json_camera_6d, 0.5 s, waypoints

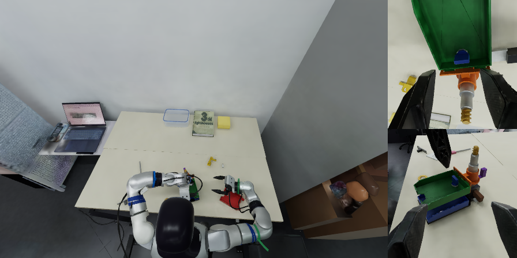R 112 301 875, -94 1 35, 21 -78 59, 60. L -34 306 895, 15 41 90, -99 11 12, 41. Camera 1021, -2 -62 -79
{"right": {"position": [0.112, 0.301, 0.875], "rotation": [-0.276, -0.630, -0.726, 0.210, -0.776, 0.594], "gripper": 0.060}, "left": {"position": [-0.034, 0.306, 0.895], "rotation": [0.048, 0.904, -0.425, -0.988, 0.107, 0.116], "gripper": 0.041}}

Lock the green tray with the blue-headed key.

{"right": {"position": [0.112, 0.301, 0.875], "rotation": [-0.271, -0.627, -0.730, 0.204, -0.779, 0.593], "gripper": 0.060}, "left": {"position": [-0.031, 0.300, 0.908], "rotation": [0.339, 0.781, -0.525, -0.939, 0.317, -0.134], "gripper": 0.043}}
